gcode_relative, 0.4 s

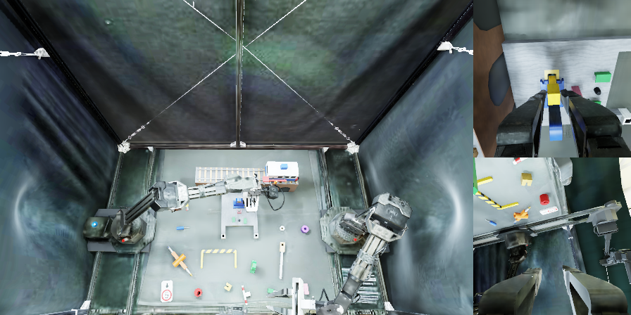R -272 -105 233, 4 89 -46, -97 15 20, 23. L 118 -44 82, 0 0 -100, -100 -3 0, 13. Camera -228 7 1228, 44 0 -90, 0 -100 0

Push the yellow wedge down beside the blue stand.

T1 G91 G1 X0.0 Y0.0 Z0.0 A0.0 B0.0 C0.0 S23.5
T2 G91 G1 X0.0 Y1.1 Z-3.1 A0.0 B0.0 C0.0 S0.0
